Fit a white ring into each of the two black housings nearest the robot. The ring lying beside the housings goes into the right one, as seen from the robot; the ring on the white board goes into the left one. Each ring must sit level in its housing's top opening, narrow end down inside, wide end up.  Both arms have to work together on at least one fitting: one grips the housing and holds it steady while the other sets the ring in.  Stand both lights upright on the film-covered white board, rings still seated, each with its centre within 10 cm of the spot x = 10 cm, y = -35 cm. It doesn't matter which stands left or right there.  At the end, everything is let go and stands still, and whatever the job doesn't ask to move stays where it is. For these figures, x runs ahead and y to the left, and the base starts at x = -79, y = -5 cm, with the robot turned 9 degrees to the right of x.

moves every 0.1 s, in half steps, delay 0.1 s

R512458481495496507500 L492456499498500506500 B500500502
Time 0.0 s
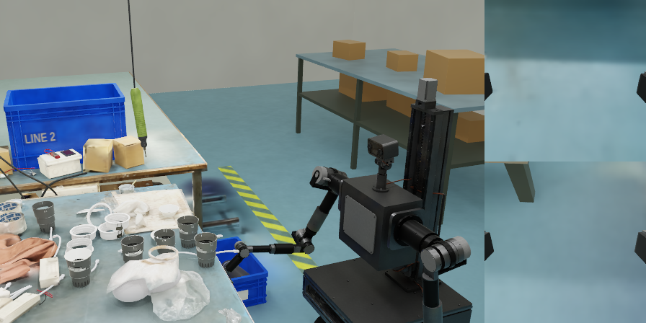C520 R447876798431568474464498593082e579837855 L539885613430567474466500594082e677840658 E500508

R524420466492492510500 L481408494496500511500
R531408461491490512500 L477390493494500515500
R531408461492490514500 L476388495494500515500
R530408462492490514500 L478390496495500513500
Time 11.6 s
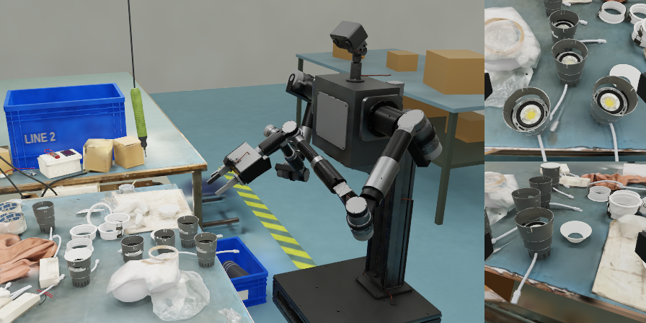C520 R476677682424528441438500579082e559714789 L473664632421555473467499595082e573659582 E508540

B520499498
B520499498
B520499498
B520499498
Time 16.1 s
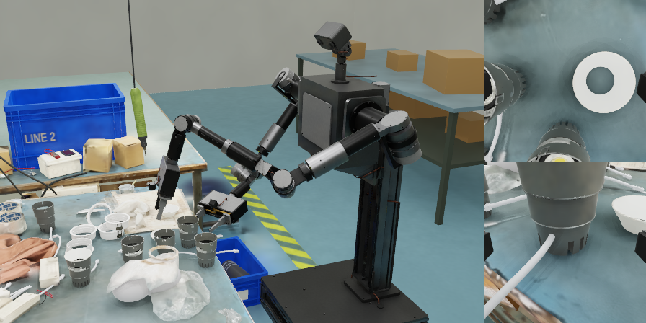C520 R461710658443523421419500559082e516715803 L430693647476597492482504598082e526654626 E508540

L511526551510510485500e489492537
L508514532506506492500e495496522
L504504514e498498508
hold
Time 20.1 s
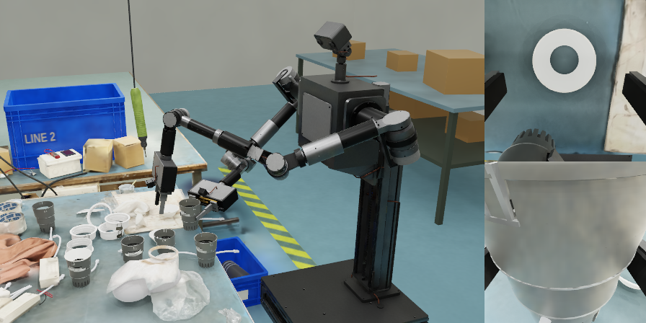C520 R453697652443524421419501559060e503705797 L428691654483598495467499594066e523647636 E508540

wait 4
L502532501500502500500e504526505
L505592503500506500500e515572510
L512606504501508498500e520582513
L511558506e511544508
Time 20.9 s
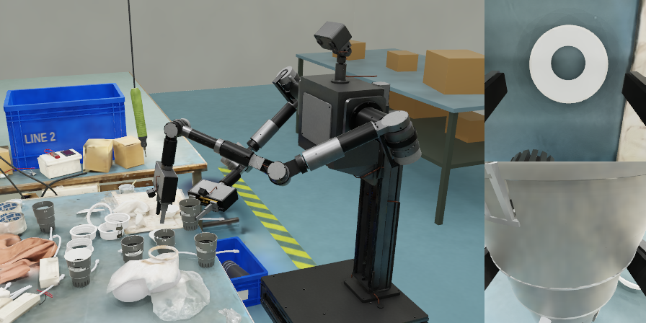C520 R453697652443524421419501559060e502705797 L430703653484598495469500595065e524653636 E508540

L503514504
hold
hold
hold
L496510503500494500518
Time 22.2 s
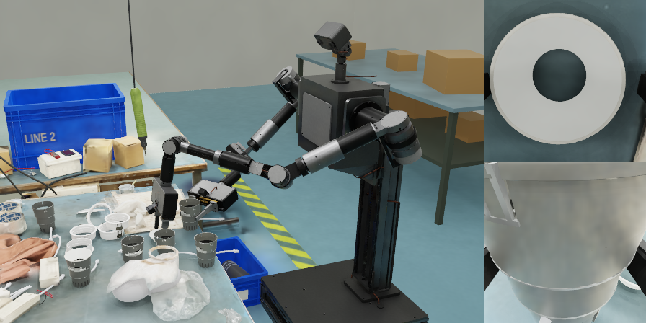C520 R453697653443524421419501559060e502705797 L428715655484599494462500592083e525656639 E508540

L500500500500500500481
L498498499499500502481
L498500499499500502491e499492488
L500500500500500500491e498490490
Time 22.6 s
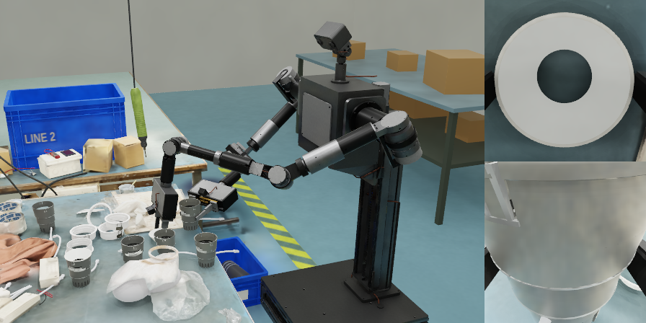C520 R453697653443524421419501559060e502705797 L427715655484598494462499592074e524655639 E508540

L500456496498500499491
L502414501
L496394503
L496394503
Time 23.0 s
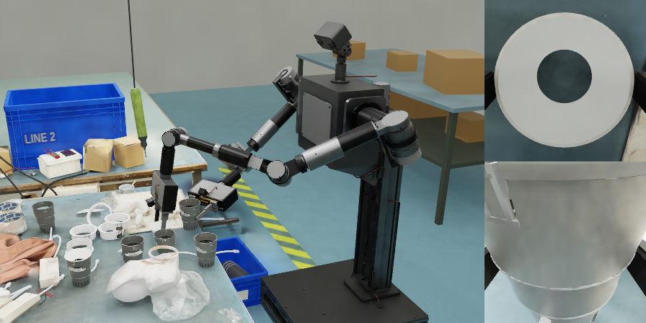C520 R453697653443524421419501559060e502705797 L428705654485599493461501592074e523650637 E508540

L502394501501498503490
L508396502501494503490
L524418501500482500490
L536436501499470502490
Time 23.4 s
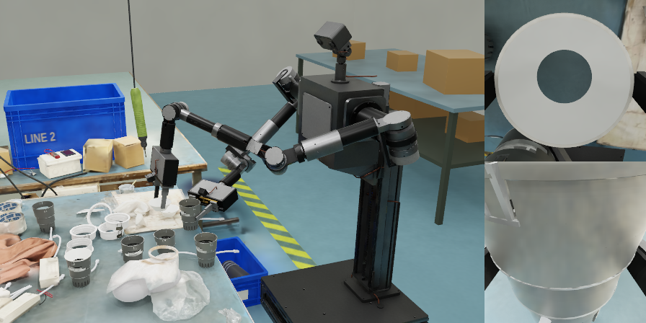C520 R453697653443524421419501559060e502705797 L430684654485599492457501590074e522641637 E508540

L542448502499468502490
L546454502500468500490
L526474502500482500490
L505494503e500494487
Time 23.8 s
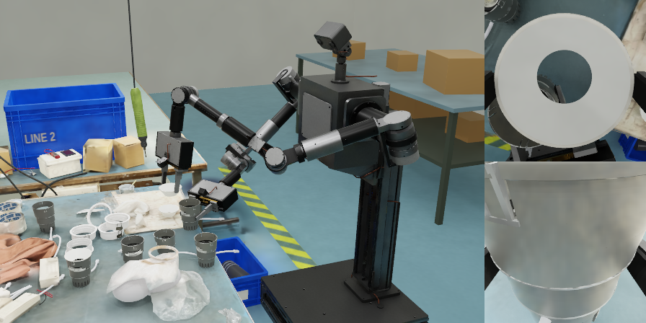C520 R453697653443524421419501559060e502705797 L439672655487599489437500578074e522641636 E508540

Le500494487
hold
hold
hold
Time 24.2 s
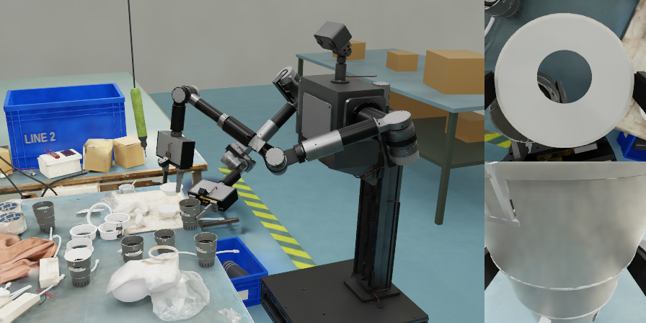C520 R453697653443524421419501559060e502705797 L439673655488599489437501578074e522641635 E508540

hold
hold
hold
hold
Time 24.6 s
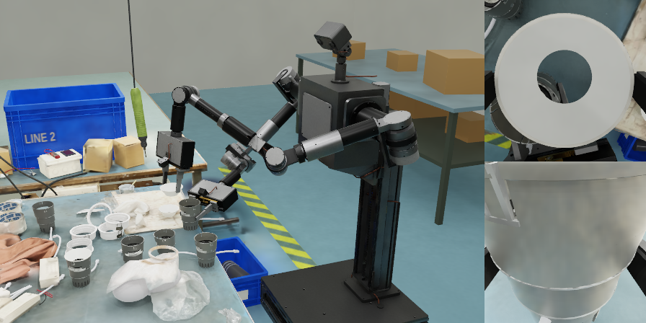C520 R453697653443524421419501559060e502705797 L439673654488599489437501578074e522642635 E508540

L508500502e502510496
L527502505500498500490e505528491
L549506506500496500490e510548485
L562508503500494500490e514558482
L560508498501494498490e515554485
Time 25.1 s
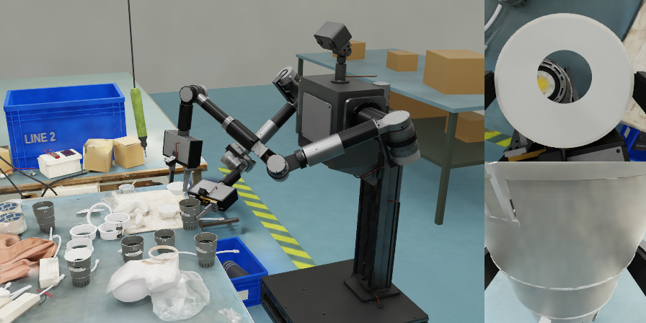C520 R453697653443524421419501559060e502705797 L448673656487599488435501576074e523647633 E508540

L540506496e511536492
L516504499e505518496
hold
hold
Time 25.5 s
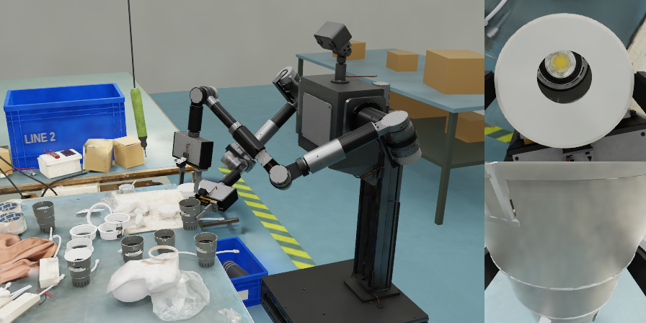C520 R453697653443524421419501559060e502705797 L453674655488599489434501575074e525653631 E508540

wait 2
L502512496
L501522494
L501528494
L503528495
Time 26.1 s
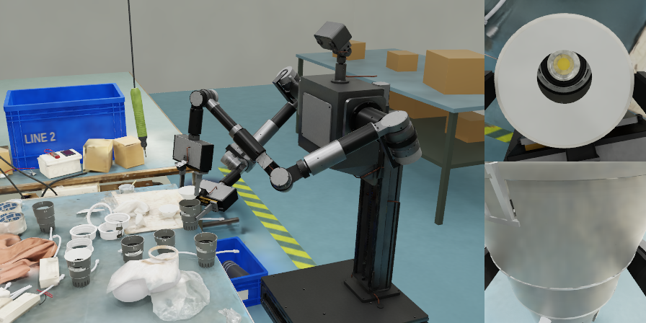C520 R453697653443524421419501559060e502705797 L453677654488599489434501575074e526655631 E508540

L503520495
L501522498
L500526500
L502526501e507510483
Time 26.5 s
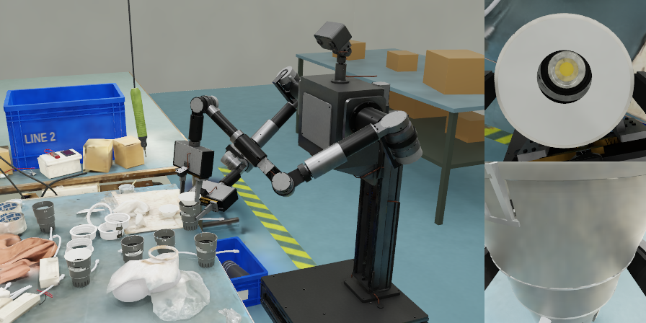C520 R453697653443524421419501559060e502705797 L454682654488599489434501575074e527658629 E508540

L500516500e505502482
L499508497
L501502498499500502514
L500500500499500502510
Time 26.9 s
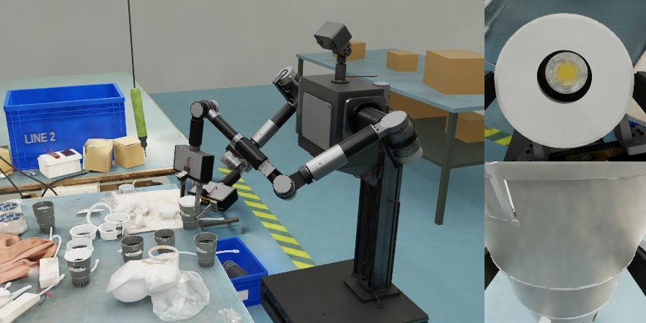C520 R453697653443524421419501559060e502705797 L454685654488599489434501575076e528659628 E508540

L496492498
L492482494
L494488494500500500480
L498498499500500500480
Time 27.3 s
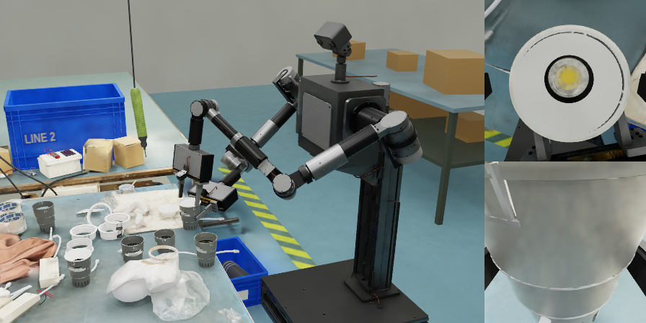C520 R453697653443524421419501559060e502705797 L453683652488598488434501575077e528659627 E508540

L502510501500500500492
L500516500
L500514500501492498500
L500508500500484500500
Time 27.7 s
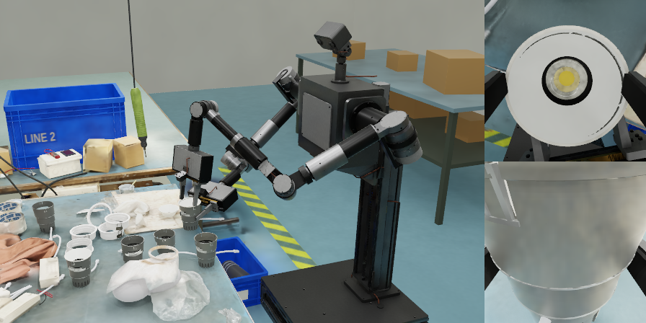C520 R453698653443524421419501559060e502705798 L453685652488599488432501573064e528659628 E508540

L501504498500474500500
L503502499500464500500e496492507
L503500499500462500500e495490509
L503500499500464500500
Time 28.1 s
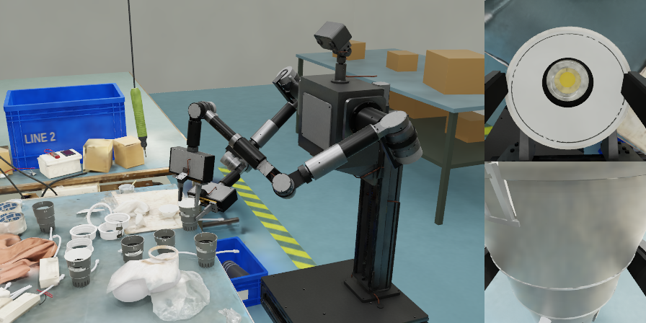C520 R452698653443524421419501559060e502705798 L453686652490599486418500558064e527659630 E508540

L502500501500462500500
L502500501500462500500
L501500503500494500500
L498500504501528498500
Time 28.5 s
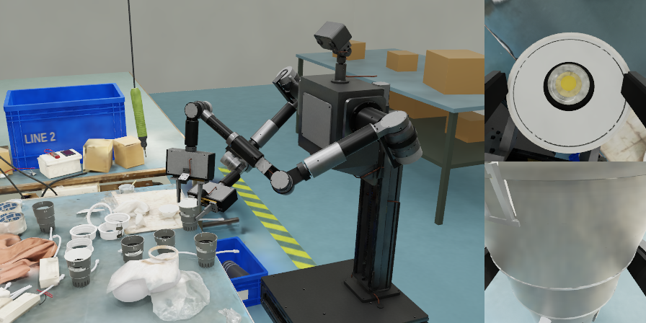C520 R452698653443524421419501559060e502705798 L453686652494599484407501537064e526658632 E508540

L499502502501520498500e503492477
L501502498500500500500e502492483
L501500498499494502500
L500500500500492500500
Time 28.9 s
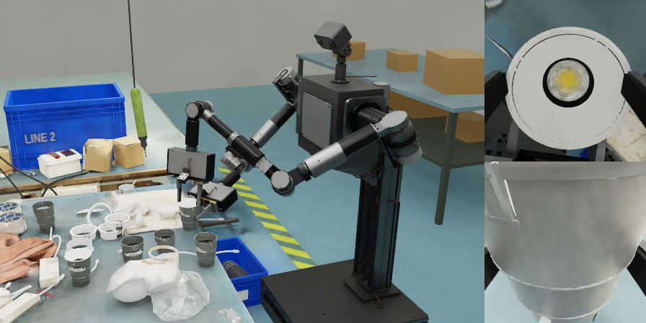C520 R452698653443524421419501559060e502705798 L453686653493599485410500544064e526657630 E508540

L500492500
L500482500
L511442492487508507519
L521406486476516515519
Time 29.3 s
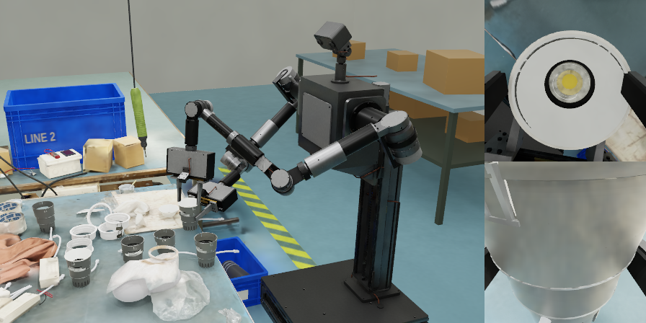C520 R452698653443524421419501559060e502705798 L454681651492598481410501543077e526654629 E508540

L521394486472518519505
L522394484472518519500
L514438491484512509500
L502482496
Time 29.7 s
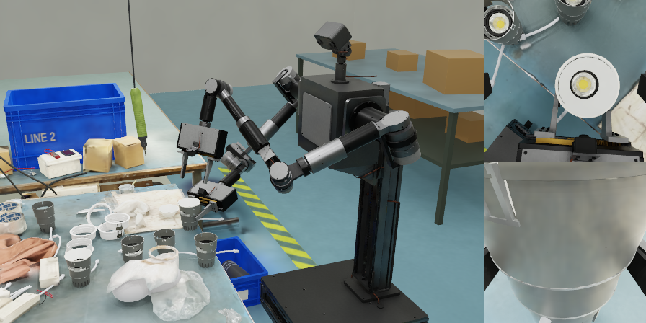C520 R452698653443524421419501559060e502705798 L458661649478592466416499554083e525649627 E508540

L500500500
hold
hold
R493500510e493500510
R472500532498500504490e473498538
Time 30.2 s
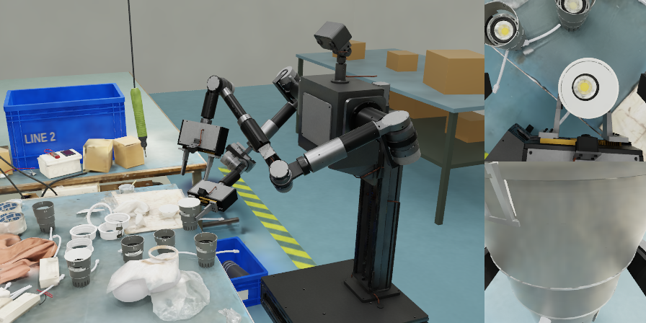C520 R452697653443523421419502558060e500705801 L458661649478592466416500554083e525648626 E508540

R447500567497500505490e449494575
R424502600499500506490e429486612
R416502630500498509490e423474640
R415504652501498507490e426462665
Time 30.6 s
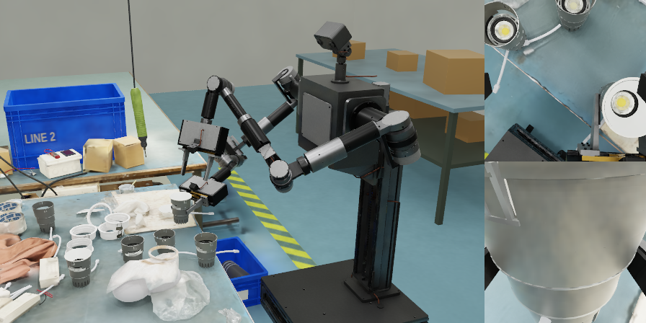C520 R442697668444520420418499557060e491702816 L458661648478592466416500554083e525648626 E508540

R421504666e439448676
R433506673504500502490e455438680
R448506671504500497490e475434675
R462506661505502496490e494434657
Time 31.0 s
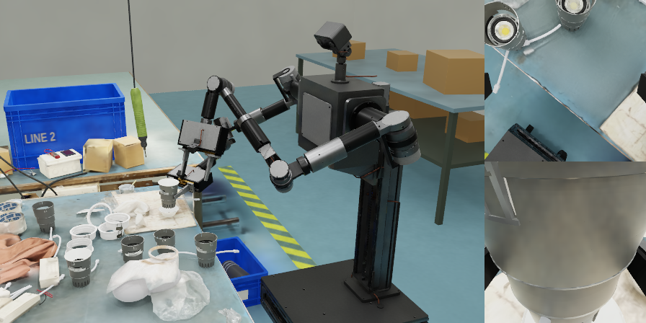C520 R427699706445521419417499556060e480691854 L458661648478592466416500554083e525648626 E508540

R476504639503502495490e507440633
R487502606503502495490e513454600
R490502565e510472558
R496500525e505488521
